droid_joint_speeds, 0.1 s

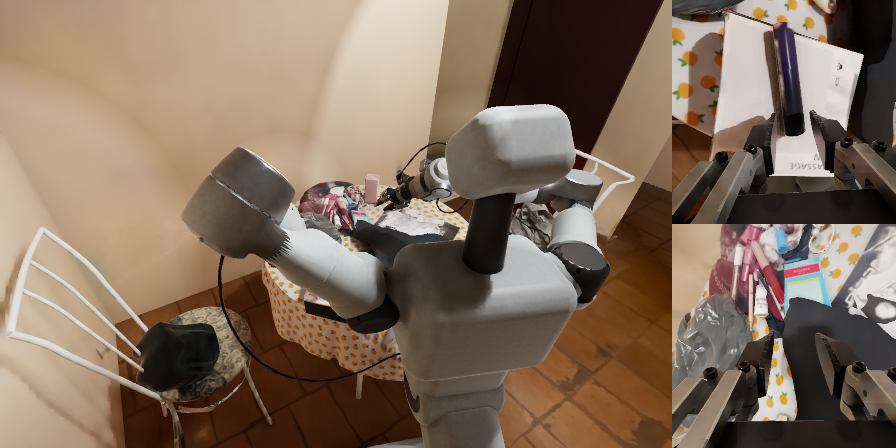R joints -151 -52 126 111 152 1 62, 551 41 151, 57 39 -73, -2 -87 -49, 37. L joints 44 56 7 -141 -133 26 16, 273 257 100, 31 -36 -88, -16 -93 32, 28. Camera -443 329 821, 80 -11 -59, -13 -99 -1

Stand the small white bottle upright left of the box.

[-0.07, -0.42, 0.01, -0.44, 0.13, 0.02, -0.04, 0.64, -0.32, 0.41, -0.03, 0.10, -0.02, 0.40, 0.49, 0.54]
